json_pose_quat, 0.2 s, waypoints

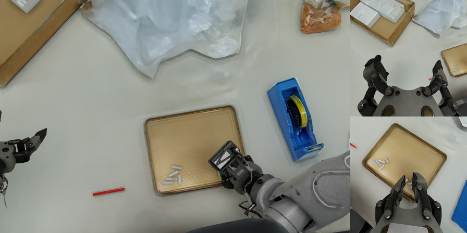R 341 -100 63, 60 44 -67, 59 -81 0, 17. L 457 340 262, 78 -22 -59, -28 -96 -1, 121. Camera 192 43 1201, 24 -4 -97, -16 -99 0
{"right": {"position": [0.341, -0.100, 0.063], "rotation": [0.128, -0.868, -0.283, -0.388], "gripper": 0.017}, "left": {"position": [0.457, 0.340, 0.262], "rotation": [0.060, 0.882, -0.128, 0.449], "gripper": 0.121}}

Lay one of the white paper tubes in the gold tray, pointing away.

{"right": {"position": [0.342, -0.102, 0.056], "rotation": [0.127, -0.868, -0.281, -0.389], "gripper": 0.016}}
